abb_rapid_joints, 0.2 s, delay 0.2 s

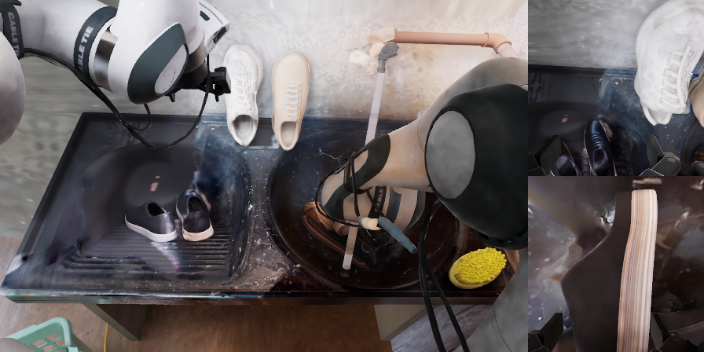R joints 6 17 -5 -148 13 176 45, 489 -269 -92, 20 -1 -98, -83 -53 -16, 89. L joints -35 -13 21 -131 19 141 -29, 569 137 231, 43 3 -90, 4 -100 -1, 89. Camera -2 7 707, 61 -2 -79, -1 -100 2
T_ROB_R: MoveAbsJ [5.6,16.8,-5.1,-148.0,13.2,176.0,45.0], vmax, fine, tool0;
T_ROB_R: g_MoveTo 89.2;
T_ROB_L: MoveAbsJ [-34.9,-13.3,20.8,-130.9,19.3,141.0,-28.8], vmax, fine, tool0;
T_ROB_L: g_MoveTo 88.6;

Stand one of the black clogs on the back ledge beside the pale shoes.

T_ROB_R: MoveAbsJ [5.7,16.6,-5.1,-148.4,13.2,176.2,45.1], vmax, fine, tool0;
T_ROB_R: g_MoveTo 88.8;
T_ROB_L: g_MoveTo 88.8;
